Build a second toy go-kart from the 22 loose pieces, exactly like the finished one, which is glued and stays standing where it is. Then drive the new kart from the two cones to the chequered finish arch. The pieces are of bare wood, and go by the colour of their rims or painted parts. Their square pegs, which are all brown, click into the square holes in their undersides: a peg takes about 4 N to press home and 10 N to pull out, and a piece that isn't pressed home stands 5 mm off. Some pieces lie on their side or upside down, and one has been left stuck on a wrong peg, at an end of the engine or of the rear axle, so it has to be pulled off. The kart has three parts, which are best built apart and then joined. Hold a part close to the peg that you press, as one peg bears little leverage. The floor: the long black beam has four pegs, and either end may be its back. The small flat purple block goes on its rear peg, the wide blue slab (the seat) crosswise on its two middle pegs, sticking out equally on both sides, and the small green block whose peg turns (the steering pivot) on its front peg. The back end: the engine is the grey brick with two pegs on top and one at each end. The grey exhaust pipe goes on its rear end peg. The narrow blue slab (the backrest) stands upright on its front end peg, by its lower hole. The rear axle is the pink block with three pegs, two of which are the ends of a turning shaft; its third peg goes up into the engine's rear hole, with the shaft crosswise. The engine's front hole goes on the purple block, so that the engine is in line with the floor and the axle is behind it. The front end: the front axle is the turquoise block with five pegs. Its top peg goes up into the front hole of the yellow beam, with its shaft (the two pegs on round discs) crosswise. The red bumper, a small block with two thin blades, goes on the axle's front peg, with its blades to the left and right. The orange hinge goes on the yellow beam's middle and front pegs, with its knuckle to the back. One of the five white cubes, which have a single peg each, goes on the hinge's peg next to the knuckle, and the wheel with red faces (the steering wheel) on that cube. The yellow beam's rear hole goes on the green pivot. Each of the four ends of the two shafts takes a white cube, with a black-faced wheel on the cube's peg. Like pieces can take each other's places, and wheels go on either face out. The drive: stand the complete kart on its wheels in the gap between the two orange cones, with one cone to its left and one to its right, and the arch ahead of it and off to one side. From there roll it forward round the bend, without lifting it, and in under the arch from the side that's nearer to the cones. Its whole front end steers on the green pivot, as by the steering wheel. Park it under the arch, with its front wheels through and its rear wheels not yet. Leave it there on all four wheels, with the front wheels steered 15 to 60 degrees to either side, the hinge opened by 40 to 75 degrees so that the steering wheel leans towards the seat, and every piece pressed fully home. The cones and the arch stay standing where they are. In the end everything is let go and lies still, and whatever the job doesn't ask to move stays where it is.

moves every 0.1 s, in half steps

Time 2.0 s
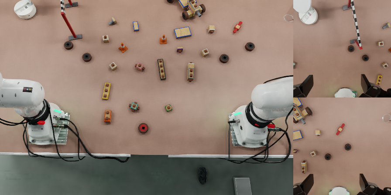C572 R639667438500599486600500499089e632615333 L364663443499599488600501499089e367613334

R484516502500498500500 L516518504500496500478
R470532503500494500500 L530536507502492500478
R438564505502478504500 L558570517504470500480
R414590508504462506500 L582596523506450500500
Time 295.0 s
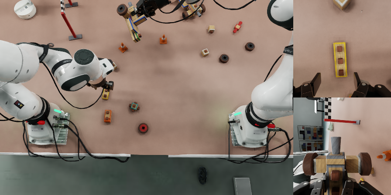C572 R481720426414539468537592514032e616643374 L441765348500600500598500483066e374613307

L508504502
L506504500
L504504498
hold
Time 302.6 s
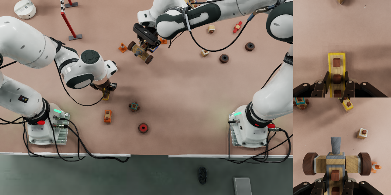C572 R494750399470594483419484557032e605632359 L444774348500600494599499488031e385614323

R520518490528446483490 L537408467514512500490
R518516492526444484490 L565412441512514500490
R516514494524442484490 L585420422508516498490
R514514496522442484490 L598430408506516498490
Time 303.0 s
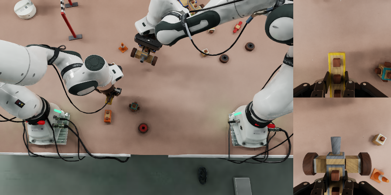C572 R497752395481597486405486530032e604632357 L453763337500600498598499478031e378613308

R510514500522442484490 L604438400504514498490
R508516504520446484490 L598444406502512500490
R504518504518446484490 L593448416502510500490
R500524506514452484490 L583462432502508500490
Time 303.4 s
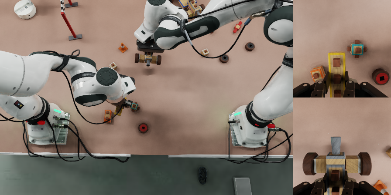C572 R500754393493599491400493501032e602632356 L467755321501600499595498469031e377613305

R494530508512456486490 L575476441500506500490
R488540512508464490490 L557500457
R484550514506470492490 L545518469496502502490
R482556516504478494490 L534534485
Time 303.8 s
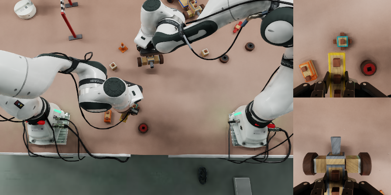C572 R502757393500600494401499484032e600633357 L473753314501600501594499465031e380613308

R480558516504484496490 L528542495
R480550516502490498490 L526540500496496500490
R478544514502494500490 L524534500494494498490
R478532514 L524522498496494498490
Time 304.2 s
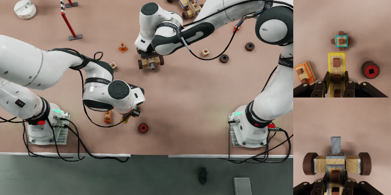C572 R503762393502600494402501480032e598636359 L474759313499600500594501465031e387614316

R476524514 L522510500496496496490
R476518514 L522502504498496496490
R476518514504496502490 L520498508500496496490
R476518514 L518498508502496496490
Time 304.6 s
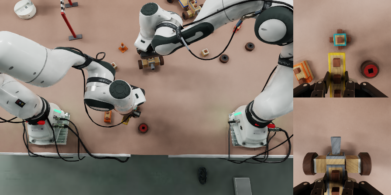C572 R502763393503600494402501479032e598636359 L474760312499600498594500465031e388614319

R476518514 L518498508
R478518510 L516500506
R484514508 L510502502
R490508504 L506504498
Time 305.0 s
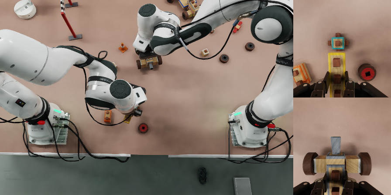C572 R500765395502600495403501477032e597639361 L476760313501600499594499466031e389615320

R496502502 L502504498
hold
R502494498
R504494498
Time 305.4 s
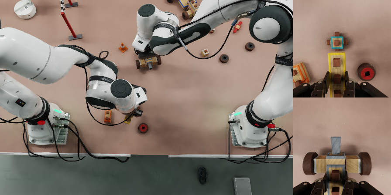C572 R499766395502600495402500478032e596640362 L477760313501600498594499467031e390615321

R506494498
R506494498
R506494498
R506494498
R506494498
R506496498
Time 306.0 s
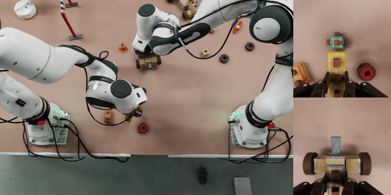C572 R499765395501600495402500478032e596639362 L477760313501600498594499467031e390615321

R506498498
R506500496
R506500496
R504500498
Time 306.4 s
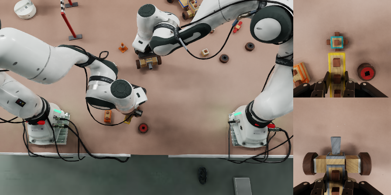C572 R499765395502600496402501478032e596639361 L477760313501600498594499467031e390615321

hold
hold
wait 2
R500510504502500502490 L494512492
R500518506506500504490 L492524480
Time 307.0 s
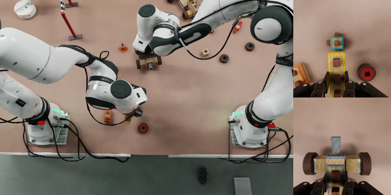C572 R500765395502600496402501478032e596639361 L477760313501600500594499467031e390615322

R500526506506500504490 L485546464
R502528504 L481564448
R500522502 L483560448490500500490
R496520502 L487566458486500502490
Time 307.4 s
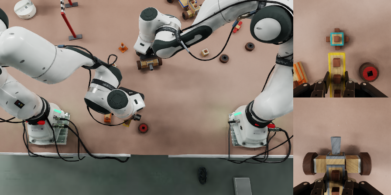C572 R501768395501600498402500478032e596639362 L475765310503600504594499466031e393616325

R494520504 L492566474488500502490
R492518504 L494554482490498504490
R492520502 L494548482490498504490
R490520502 L498540482490500504490
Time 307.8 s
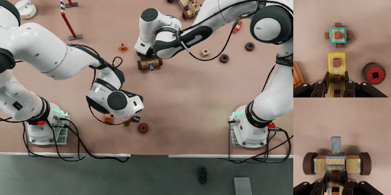C572 R501769395501600498402500478032e597639362 L474771309502600502594498467031e398619331

R488520502 L502534484492500502490
R488520502 L504532484494500502490
R488518502 L504530484494500502490
R486518500 L502530484494500502490
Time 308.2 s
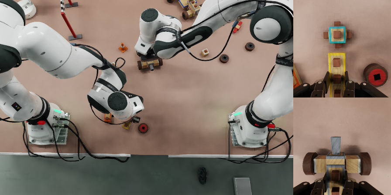C572 R501769395501600499402500478032e596639362 L474774309503600501594498466031e401621333

R486518500 L502528484494500502490
R486518502 L502528486494500504490
R488516502 L502526486494500504490
R490512502 L502526486494500504490
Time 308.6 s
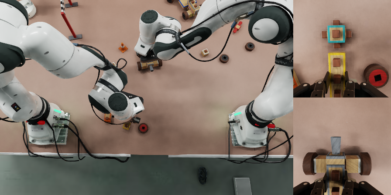C572 R501771394500600499402500478032e596640362 L474775308503600501594498466031e402621334

R490504504 L500526488494500502490
R492500504 L500524488494500502490
R496500502 L500524488494500502490
L498522488494500504490
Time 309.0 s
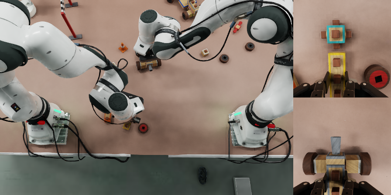C572 R499771395500600499402499478032e595641363 L474776309503600501594498466031e403622334

L500520486496498504490
L500520486
L500520488496500504514
L498520490496500502513
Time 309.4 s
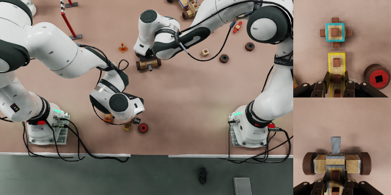C572 R499771395500600499402499478032e595641363 L474778308502600500594498467034e405623335

L498516494496500502513
L500508496498500502507
L502504498
L502504500
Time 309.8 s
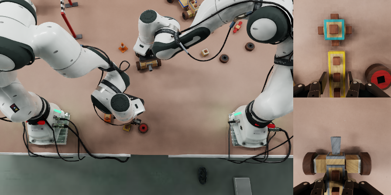C572 R499771395500600499402500478032e595641363 L474780307501600499594499467044e406624336

L500504502
L498506502
L498506500502500502500
L500506498
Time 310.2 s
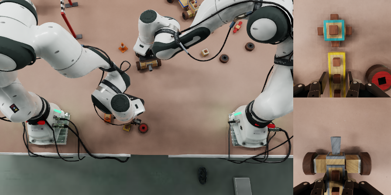C572 R499771395500600499402500478032e595641363 L474780307501600499594499466044e407625336

L500506498
L500506500
L498504502
hold
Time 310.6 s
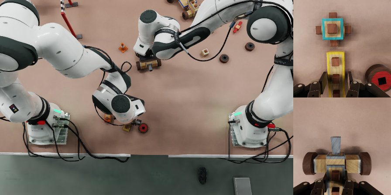C572 R499771395500600499402500478032e595641363 L474781307501600499594499466044e408625336

L498500502502498502460
L498500502502498502460
L498500502502500502460
L498500502502500502469
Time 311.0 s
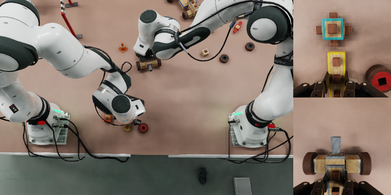C572 R499771395500600499402500478032e595641363 L474781307500600500594499467031e408625336

L498500502502500502469
L498500502502500500469
hold
hold
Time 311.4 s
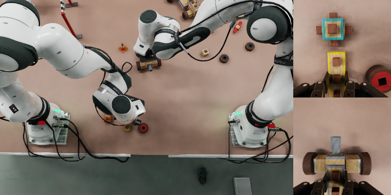C572 R500771395500600499402500478032e595641363 L474781307500600500594500466031e408625336

hold
hold
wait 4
R500500500500500500514 L498488502
R500500500500500500514 L498476502
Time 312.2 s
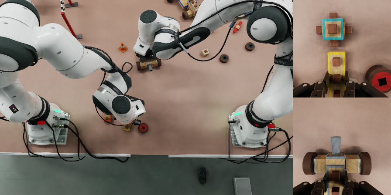C572 R500771395500600499402500478034e595641363 L474781307500600500594500467031e408625336

R500500500500500500514 L498452502
R500500500500500500509 L498430504
R498482500 L500406514
R498464500 L497394528506504498490
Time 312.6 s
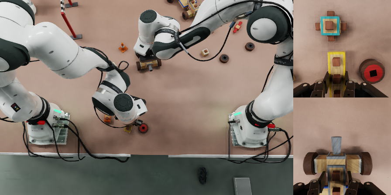C572 R500771395501600498402500478046e595640362 L476774304499600496595500468031e403622334

R498426502 L491394540508504498490
R500392502 L485402550510504496490
R522382512502502500500 L481416554512504496490
R544388519504502500500 L481428554512504496490
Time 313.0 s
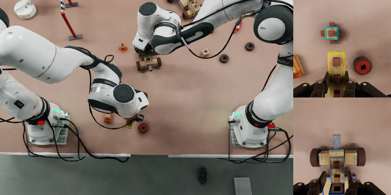C572 R500759397501600499402500480046e599636360 L478760308500600496595499468031e392616323

R591422540508504500522 L481450548512504498490
R629454554510504500522 L485466540510504498490
R659482563512506500521 L485490530506504498490
R669494567512506504507 L486508522
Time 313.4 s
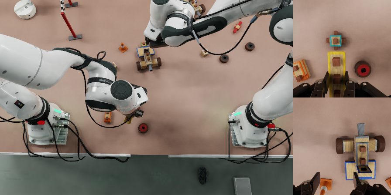C572 R516753407502600503401502484068e607628354 L478756312501600500595499468031e386614316

R671498567514508504500 L486522518
R669496569516508504500 L490532516
R667494571516508504500 L494534508
R663492571516508506500 L498534498
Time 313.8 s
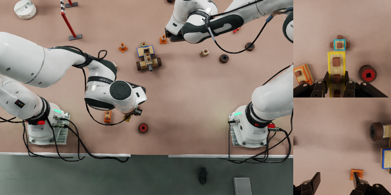C572 R542756419502600509401503489067e616623349 L476758315500600503594501467031e388614318

R663490573518508506500 L500526494
R661490573518508506500 L502518494
R661490573518508504500 L502510498
R659490575518508504500 L502506500
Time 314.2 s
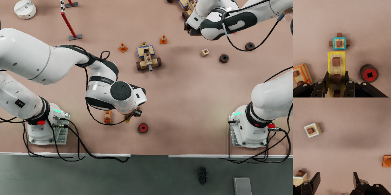C572 R567757432500599515400501495067e622621346 L476761314500600501594501467031e390615321

R649490573518506504500 L504504502
R641492571518504504500 L504504502
R621496564516502502500 L500504500
R603500556514502500500 L498504498
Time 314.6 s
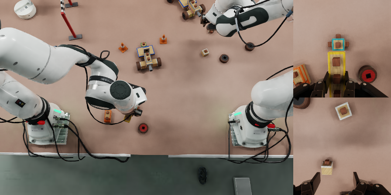C572 R589758442500598521400500500067e627620347 L476761314501600501594499467031e390615321

R567516545512500500500 L496504498
R535534537508498502500
R509542528506496504500
R494540524504498504500
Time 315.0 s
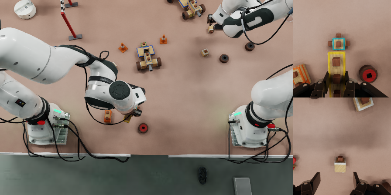C572 R597763446501597524400501500067e629622350 L476761314501600500594499467031e390615321

R488524522
R486510522
R488498522
R490492520506500502500
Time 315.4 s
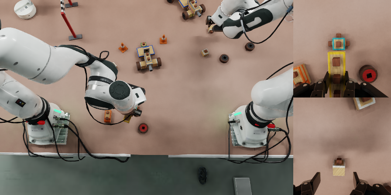C572 R597766446500597523400500500067e630624353 L476761314501600500594499467031e390615321

R492492518506500502500
R494494516
R494496512
R496498508
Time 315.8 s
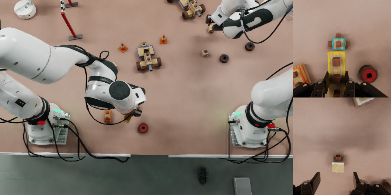C572 R596765448500597525400500500067e629624354 L476761314501600500594499467031e390615321

R498500504
hold
hold
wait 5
R502512498 L506504512
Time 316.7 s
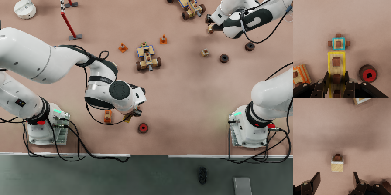C572 R596765448500597526400500500067e629624354 L476761314501600500594499466031e390615322

R502524498500504500500 L510506524
R502536496 L515510534
R500544496500506500500 L519514542
R498548502 L519524530
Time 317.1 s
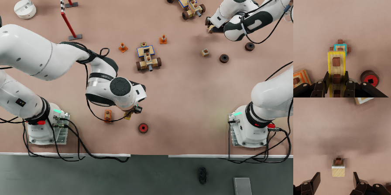C572 R597770448500597526400500502067e629626357 L477762319501600501594499466031e391615324

R498550508 L516532516
R498548514 L512534502
R498546516 L510532494
R498532514 L510522490
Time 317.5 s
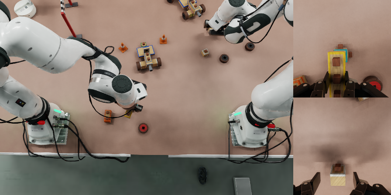C572 R597777449501597526400500503067e628630362 L477766321501600499594499465031e394617330

R496524512 L512514492
R496518510 L512510496
R498512508 L512506500
R498508506 L510506500
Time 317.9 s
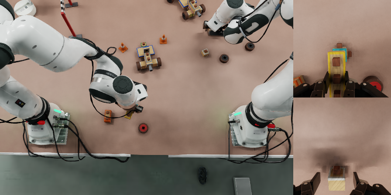C572 R597780450501597526400500503067e627632365 L477768320501600499594499465031e396618332

R498504504 L510506500
L508506498
L508506498
L508506498
